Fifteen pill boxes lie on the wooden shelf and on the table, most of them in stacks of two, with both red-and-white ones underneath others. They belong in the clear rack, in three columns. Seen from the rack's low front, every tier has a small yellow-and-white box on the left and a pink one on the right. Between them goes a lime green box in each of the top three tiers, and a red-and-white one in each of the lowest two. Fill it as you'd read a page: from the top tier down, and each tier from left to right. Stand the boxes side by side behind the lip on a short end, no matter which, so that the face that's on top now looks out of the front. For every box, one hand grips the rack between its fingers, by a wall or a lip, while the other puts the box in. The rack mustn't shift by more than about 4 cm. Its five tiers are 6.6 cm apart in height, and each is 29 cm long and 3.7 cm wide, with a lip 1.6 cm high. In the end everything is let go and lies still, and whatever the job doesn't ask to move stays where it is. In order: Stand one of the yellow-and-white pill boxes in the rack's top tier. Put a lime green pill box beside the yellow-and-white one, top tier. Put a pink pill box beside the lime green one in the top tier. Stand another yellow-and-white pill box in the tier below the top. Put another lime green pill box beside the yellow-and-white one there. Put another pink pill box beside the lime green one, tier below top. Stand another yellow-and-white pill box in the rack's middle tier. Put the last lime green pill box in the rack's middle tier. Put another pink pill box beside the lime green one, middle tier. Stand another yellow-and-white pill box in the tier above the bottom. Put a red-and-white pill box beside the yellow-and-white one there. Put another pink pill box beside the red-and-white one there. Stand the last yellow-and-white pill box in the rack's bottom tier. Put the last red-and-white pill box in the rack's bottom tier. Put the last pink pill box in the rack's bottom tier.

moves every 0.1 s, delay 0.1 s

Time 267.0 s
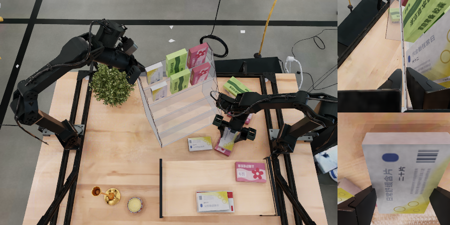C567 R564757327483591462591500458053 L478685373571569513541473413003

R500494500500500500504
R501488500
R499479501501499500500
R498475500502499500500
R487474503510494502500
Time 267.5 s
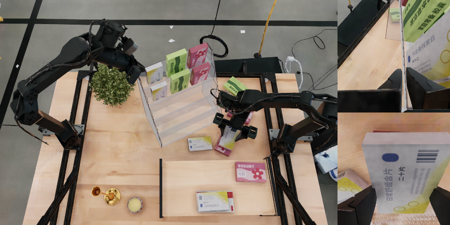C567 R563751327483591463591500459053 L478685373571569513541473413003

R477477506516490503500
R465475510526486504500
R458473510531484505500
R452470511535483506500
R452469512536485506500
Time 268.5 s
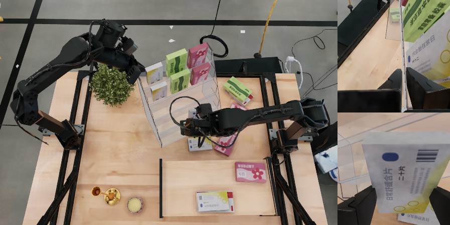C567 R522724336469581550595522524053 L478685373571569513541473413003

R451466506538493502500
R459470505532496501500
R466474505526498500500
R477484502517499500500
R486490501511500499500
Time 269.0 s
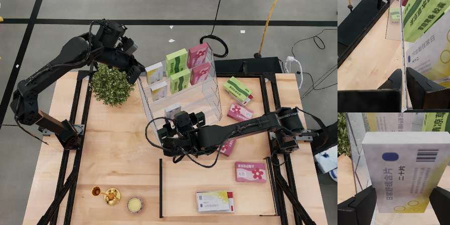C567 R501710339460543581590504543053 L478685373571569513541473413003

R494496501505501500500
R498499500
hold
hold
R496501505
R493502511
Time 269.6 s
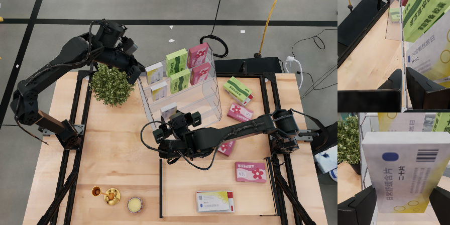C567 R499708340460537584591501542053 L478685373571569513541473413003

R491502518
R490504520
R491509518
R492514515
R495518509
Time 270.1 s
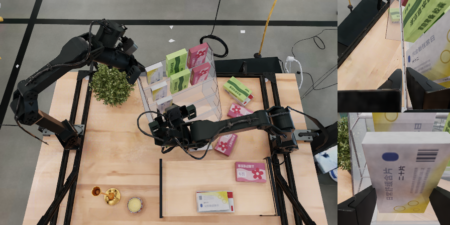C567 R494711348461537584591501542053 L478685373571569513541473413003

R497521503
R499517500
R500513500
R500506500500499500516
R500503500500499500516
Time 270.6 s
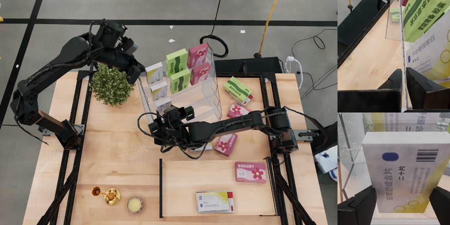C567 R494718350460538584591501542055 L478685373571569513541473413003

R500501500500500500511
hold
hold
hold
hold
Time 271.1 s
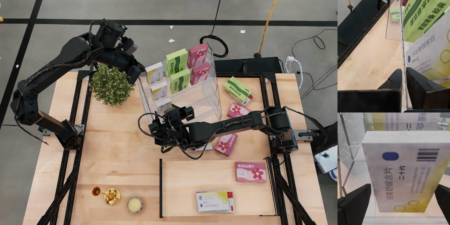C567 R494719350460538584590501543068 L478685373571569513541473413003

hold
R502498495
R505495491
R509493484
R512491482499499499500
R522493492495498495500
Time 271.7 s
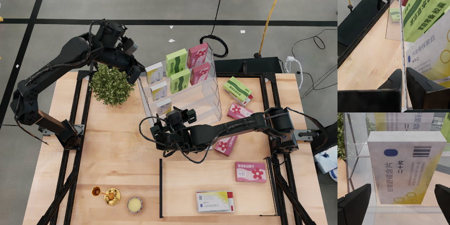C567 R496717345460538584590500543068 L478685373571569513541473413003

R529497502491497492500
R543502512487495487511
R553505516484494484511
R560506519481493483508
R562507520481493483500
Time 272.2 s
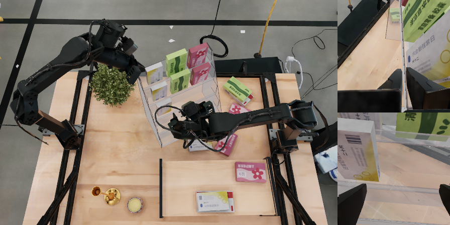C567 R516716348464561571587494549078 L478685373571569513541473413003

R563508521481493484500
R563508521481493484500
R562509522481493486500
R562512523482494487500
R560516526481493487500
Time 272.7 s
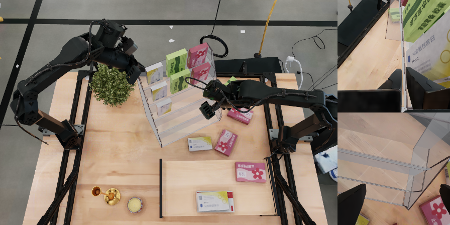C567 R547719359478588541579491561079 L478685373571569513541473413003

R557518527480493487500
R552523531479494487500
R548528534479495486500
R540533537478497484500
R534536539477498482500
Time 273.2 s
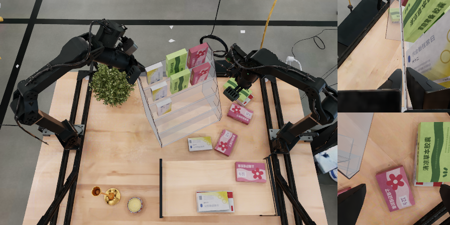C567 R572728372495600508573498569079 L478685373571569513541473413003

R523533534481500483500
R517530528485501485500
R510521519491501489500
R507513512495500493500
R503505505498500497500
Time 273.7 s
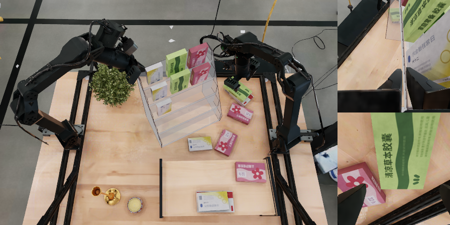C567 R584744388521595478573500569079 L478685373571569513541473413003

R500502501
hold
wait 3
R501505499
R502510498
R502515497
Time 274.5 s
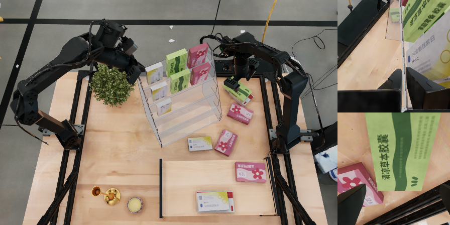C567 R585746388523594476572500569079 L478685373571569513541473413003

R501519498
R500519499
R501519499
R501514500
R501511500
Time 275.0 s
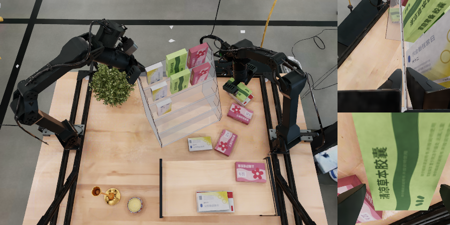C567 R585755388523595477572500569079 L478685373571569513541473413003

R501506500500500500494
R500503499500500500494
R500501499499500500487
R501500500499500500487
R500499500500499500487
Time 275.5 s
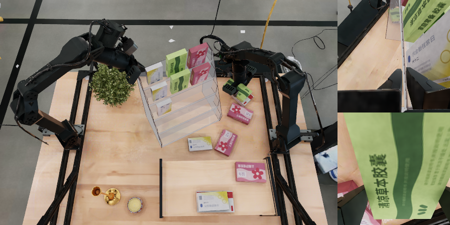C567 R585757388523595477572500569069 L478685373571569513541473413003

R500500500500500500487
R500500500500500500487
R500500500500500500494
R500500500500500500494
R501494500500500500494
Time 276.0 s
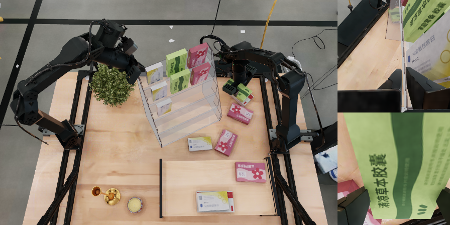C567 R585757387523595477572500569065 L478685373571569513541473413003

R500488500500500500504
R500478498501500500500
R498470496502499502500
R496465486508498506500
R493463476513498510500
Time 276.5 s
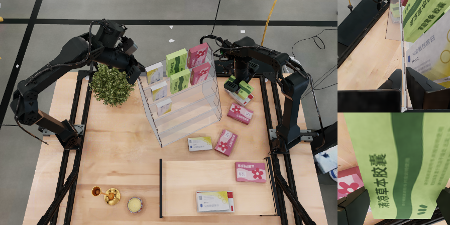C567 R585747386521595479571499570065 L478685373571569513541473413003

R489461467517497514500
R486460465519496517500
R480459462522496519500
R475458461524496521500
R464464465525498522500
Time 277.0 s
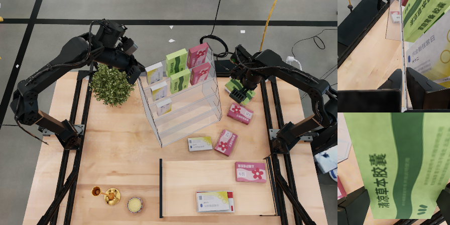C567 R577727370495599512568494573065 L478685373571569513541473413003

R456469471524500522500
R446476478523504521500
R442480481522507521500
R439484483522510521500
R439486485521511521500
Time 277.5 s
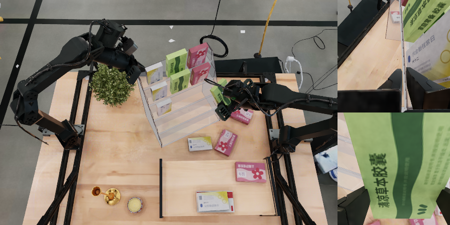C567 R552715357465578552574489566065 L478685373571569513541473413003

R440488486521513521500
R441488486520513522500
R451489487517511519500
R461490489514510517500
R475494493509507511500
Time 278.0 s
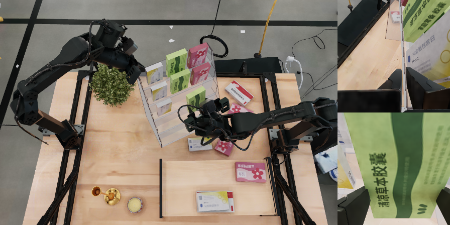C567 R523710351458540581588496548065 L478685373571569513541473413003

R484496495505505507500
R493498498502502503500
R498499499
hold
hold
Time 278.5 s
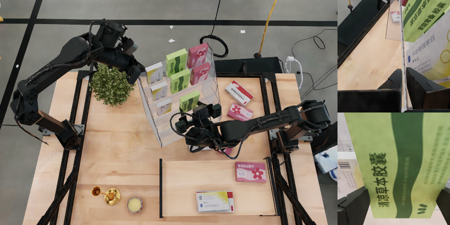C567 R518709349459530586590501543065 L478685373571569513541473413003

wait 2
R497500506
R494500512
R491502517
R490503519501500500500
R491507517
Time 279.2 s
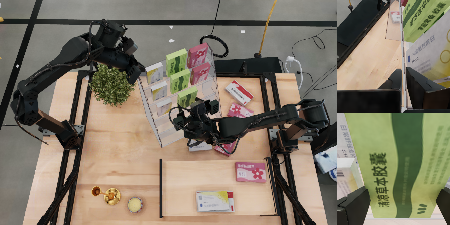C567 R515709354459530586590501543065 L478685373571569513541473413003

R492513515
R495518508
R498521503
R499516499
R500512499
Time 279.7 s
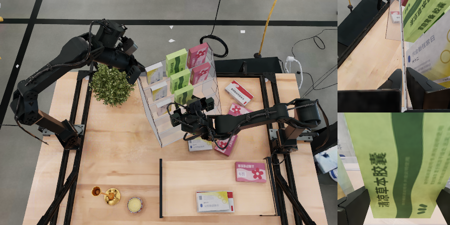C567 R513716359459530586590500543065 L478685373571569513541473413003

R500505500500500500515
R500502501500500500515
R500501500500500500510
hold
hold
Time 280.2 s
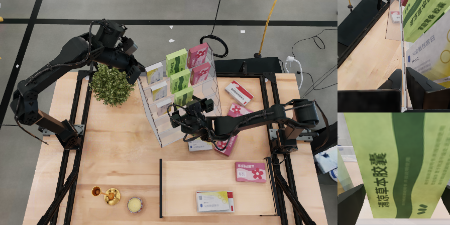C567 R513719359459530586590501543078 L478685373571569513541473413003

hold
R502498494
R505496490
R511495484499499499500
R514493482499499498500
R525500489494496493500
R534506496490493489500
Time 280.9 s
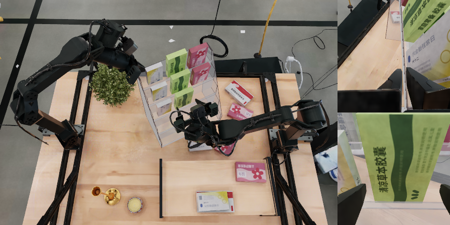C567 R518716353458532585590499544078 L478685373571569513541473413003

R548514502484489484500
R558518504481486480500
R564522506478486478500
R564524506477486478500
R562530510477486479500
